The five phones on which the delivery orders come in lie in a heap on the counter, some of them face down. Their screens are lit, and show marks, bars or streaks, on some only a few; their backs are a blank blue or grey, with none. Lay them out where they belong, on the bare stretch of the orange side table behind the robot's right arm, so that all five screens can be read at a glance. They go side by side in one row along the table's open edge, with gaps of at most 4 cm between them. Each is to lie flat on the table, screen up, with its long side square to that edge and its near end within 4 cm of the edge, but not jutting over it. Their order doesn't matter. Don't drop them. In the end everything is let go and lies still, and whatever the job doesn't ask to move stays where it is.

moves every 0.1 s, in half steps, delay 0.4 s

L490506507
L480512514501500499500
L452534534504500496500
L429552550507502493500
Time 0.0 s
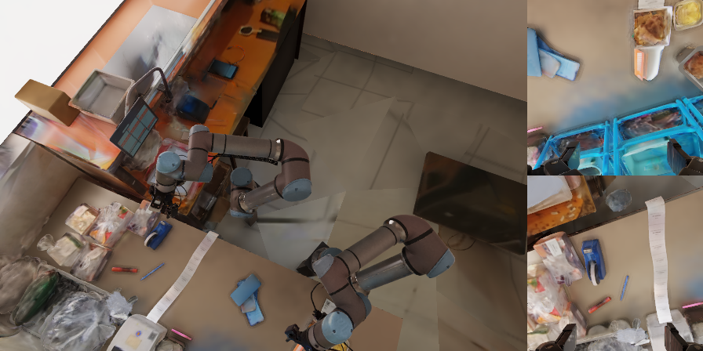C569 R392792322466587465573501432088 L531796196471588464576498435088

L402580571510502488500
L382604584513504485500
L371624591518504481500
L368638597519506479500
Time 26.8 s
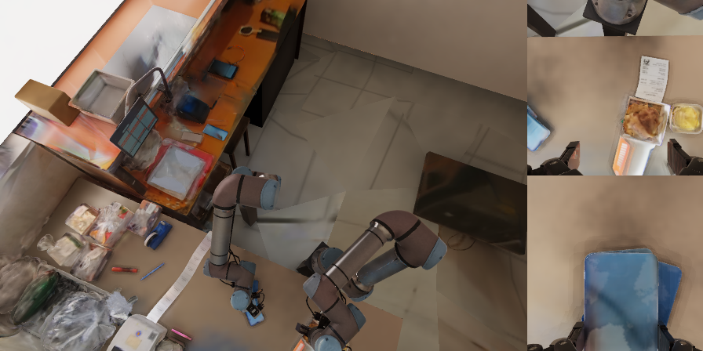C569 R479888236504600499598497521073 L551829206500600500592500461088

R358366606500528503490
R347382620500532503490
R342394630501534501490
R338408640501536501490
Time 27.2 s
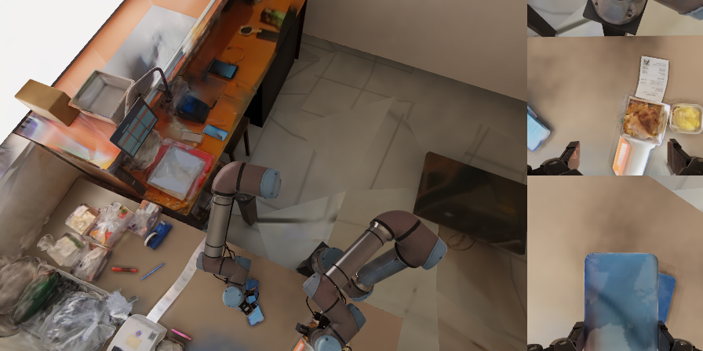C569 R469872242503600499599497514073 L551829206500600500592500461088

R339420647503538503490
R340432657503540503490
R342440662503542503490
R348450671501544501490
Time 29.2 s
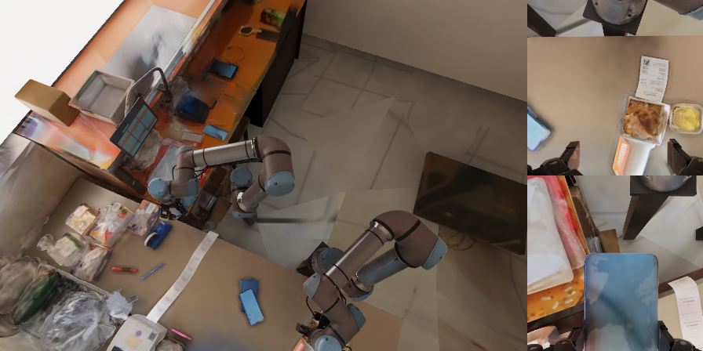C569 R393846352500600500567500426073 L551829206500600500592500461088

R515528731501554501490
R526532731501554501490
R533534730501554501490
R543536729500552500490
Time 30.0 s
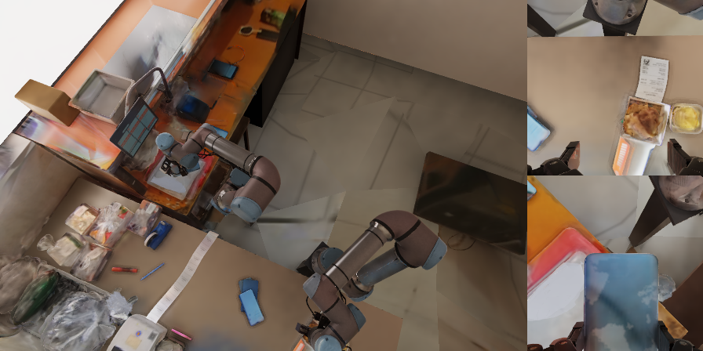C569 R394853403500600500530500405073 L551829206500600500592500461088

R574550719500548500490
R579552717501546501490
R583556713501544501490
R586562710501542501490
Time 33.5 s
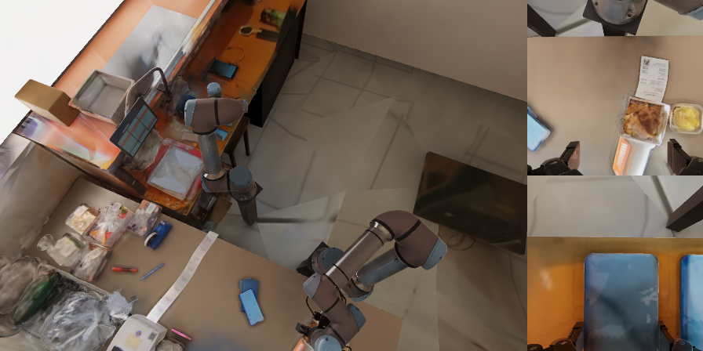C569 R430904507500600500459500409073 L551829206500600500592500461088

R500504497499500499516
R499504499499500499516
R499502499500500500510
hold
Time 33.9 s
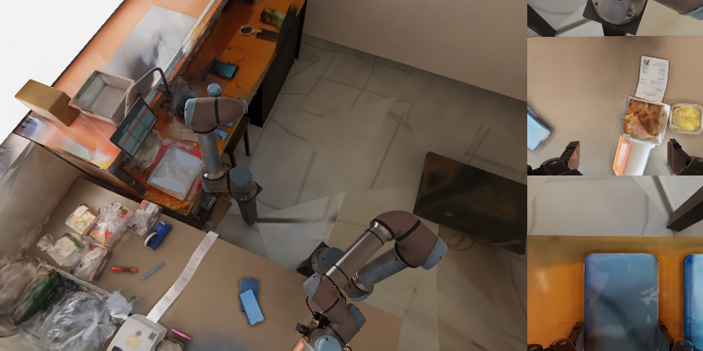C569 R430905506501600500459500409075 L551829206500600500592500461088

hold
hold
R499492499
R499482499
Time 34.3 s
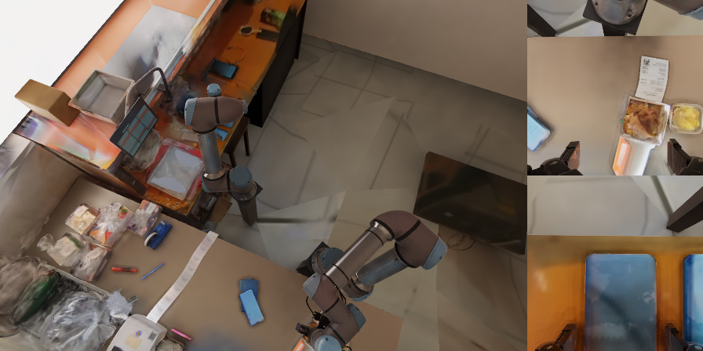C569 R430905506501600500459500409088 L551829206500600500592500461088

R497452491500498500500
R498422483500496500500
R488386459500490500500
R482360437500486500500
R466350403500480500500
R454348373500474500500
R439360345500470500500
R430374327500468500500
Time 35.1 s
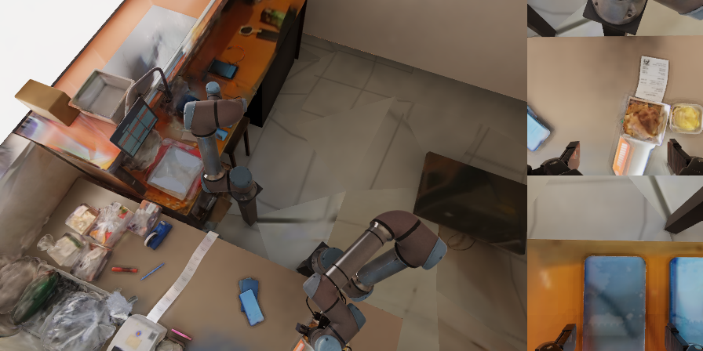C569 R429895503501600500461500408088 L551829206500600500592500461088

R423390314500464500500
R421404305500462500500
R420416298500460500500
R421424294500458500500
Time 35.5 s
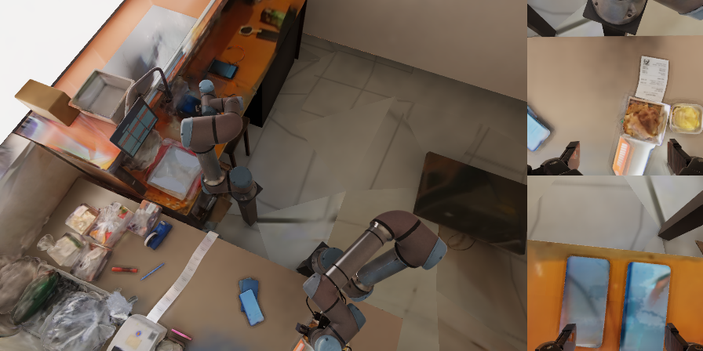C569 R423878488501600500471500404088 L551829206500600500592500461088

R424432288500456500500
R427438286500454500500
R431444284500454500500
R436448280500452500500
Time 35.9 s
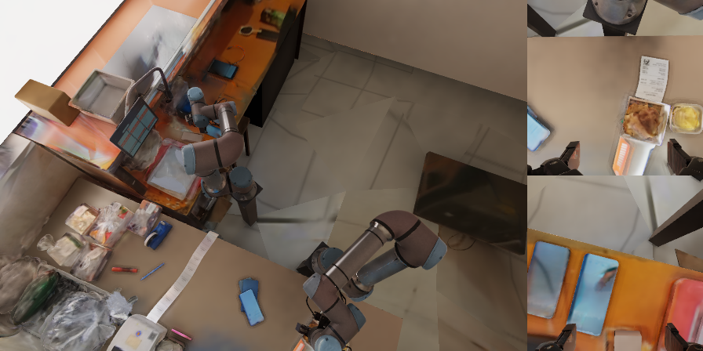C569 R412865462501600500489500401088 L551829206500600500592500461088

R441452278500452500500
R446454276500450500500
R454458274500448500500
R461460273500446500500
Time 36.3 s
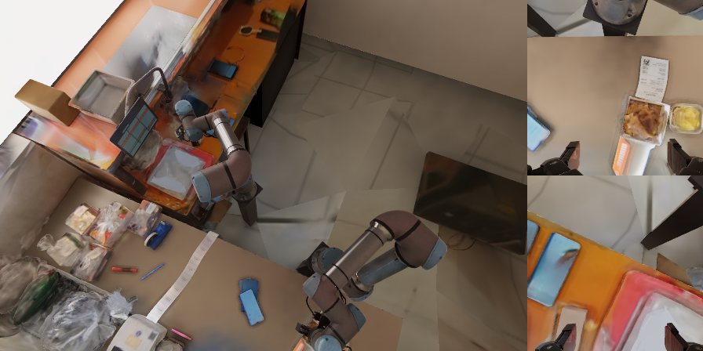C569 R404859439501600500505500400088 L551829206500600500592500461088

R468462271500446500500
R476464270500446500500
R483466269500444500500
R491466269500444500500
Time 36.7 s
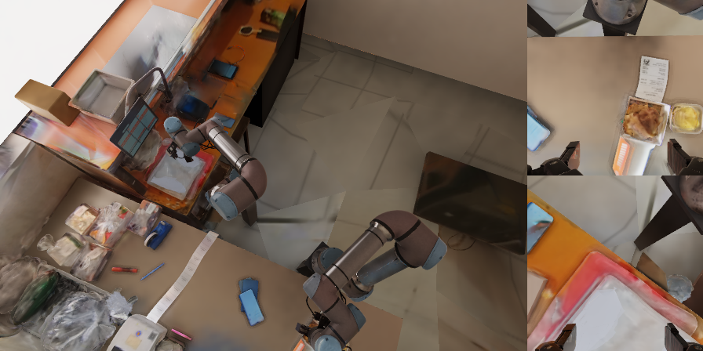C569 R397854412501600500526500404088 L551829206500600500592500461088

R501470268500444500500
R508472267500442500500
R519474267500442500500
R528478267500442500500
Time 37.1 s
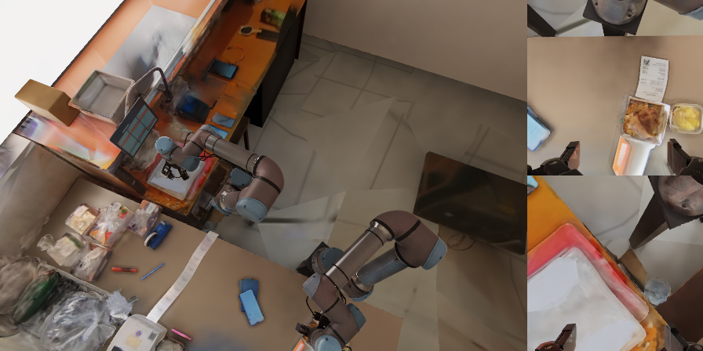C569 R393850385501600501548500412088 L551829206500600500592500461088

R539480268500442500500
R548482271500442500500
R558484272500444500500
R566488276500444500500
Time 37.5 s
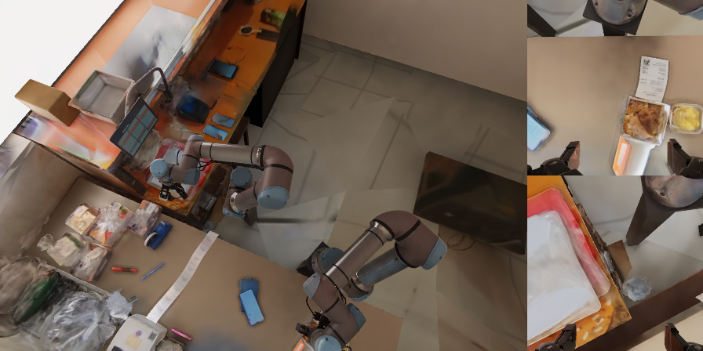C569 R394847357501600501567500426088 L551829206500600500592500461088

R576490277500444500500
R584494280499444501500
R595498283499444501500
R604502287499444501500
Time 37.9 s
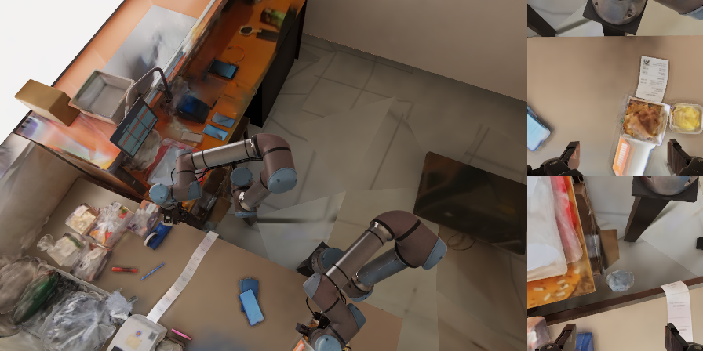C569 R400845330501600501583500444088 L551829206500600500592500461088

R611506291500446500500
R618508295500446500500
R626512301500448500500
R633516306499448499500
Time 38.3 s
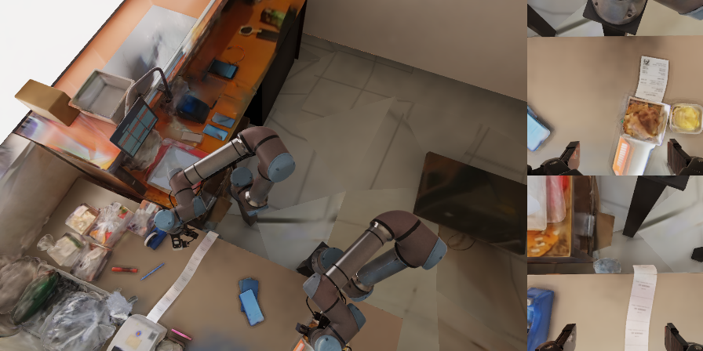C569 R410844303500600501594500465088 L551829206500600500592500461088

R640522310499450499500
R647528315499452499500
R652534320500454497500
R656540325500454497500
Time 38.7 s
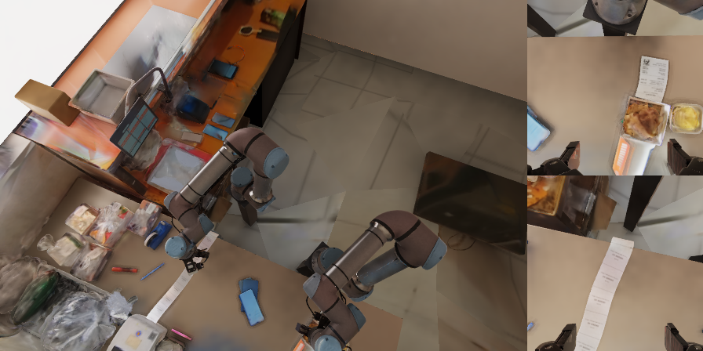C569 R424846279500600501599500487088 L551829206500600500592500461088

R660548332499456496500
R663554338499458496500
R666564346499460496500
R667572351500462497500
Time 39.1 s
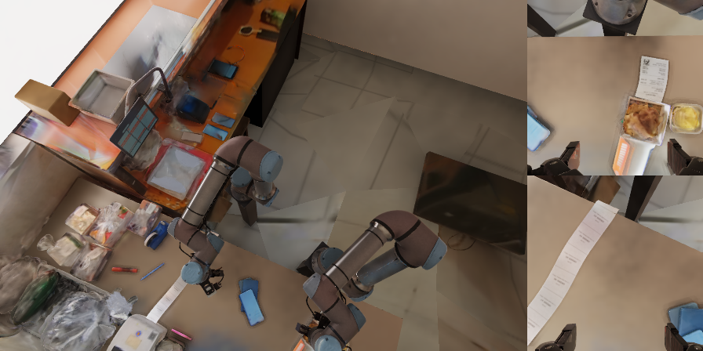C569 R441849257501600501600499507088 L551829206500600500592500461088

R665588360500464497500
R662600366500466497500
R649608381500470497500
R635612395499474499500
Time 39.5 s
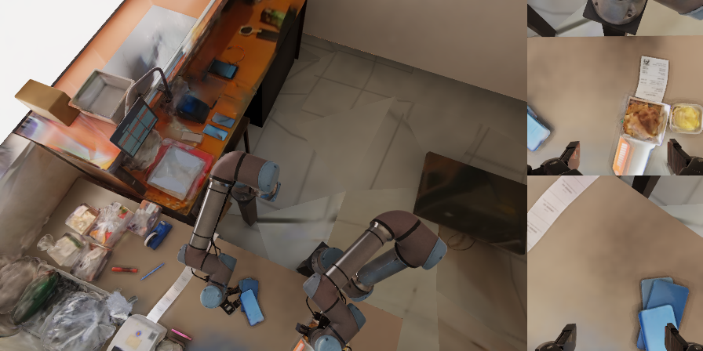C569 R460856238503600501597497524088 L551829206500600500592500461088

R606596420499480499500
R580580441499484499500
R551554463499490499500
R529532478
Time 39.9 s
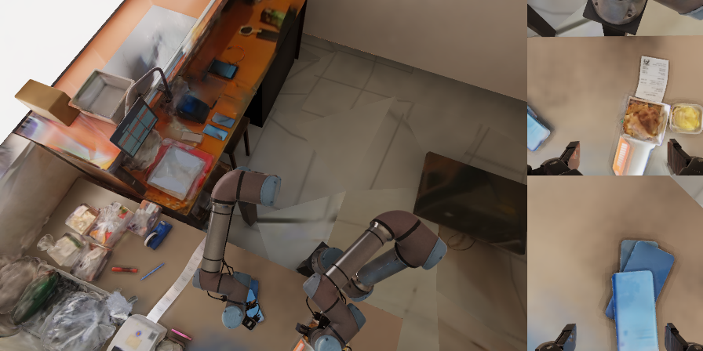C569 R481870221503600502592496538088 L551829206500600500592500461088

R516516488
R507508493
R504502496
hold
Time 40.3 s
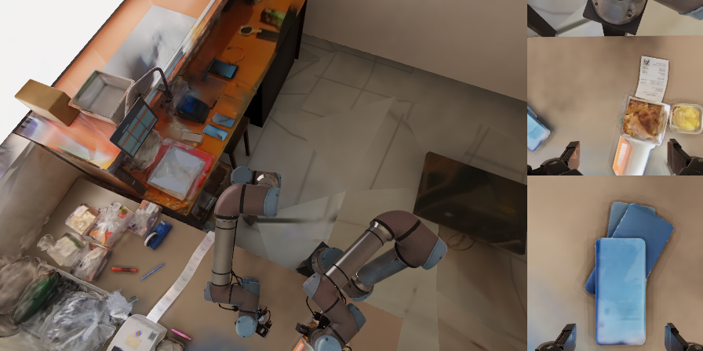C569 R488877216504600502590496542088 L551829206500600500592500461088

hold
hold
hold
hold
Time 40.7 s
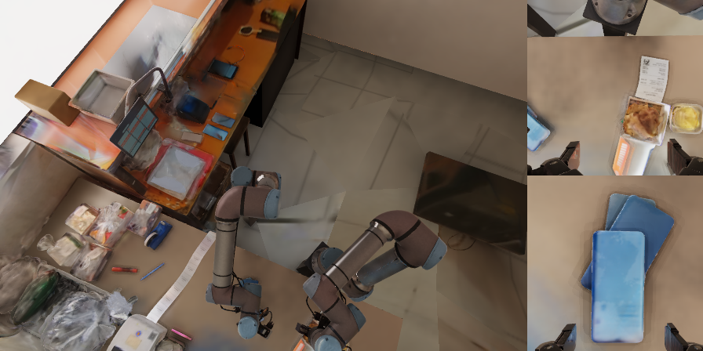C569 R489879215504600502590496543088 L551829206500600500592500461088

R497508506
R495518510
R494542517501500501500
R492564524
R492576521
R494582520
R495572515
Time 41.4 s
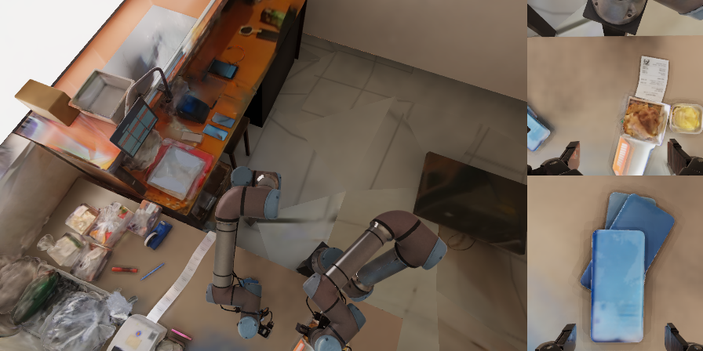C569 R489880215504600502590496543088 L551829206500600500592500461088

R497562511
R498546507
R498534504
R497522503
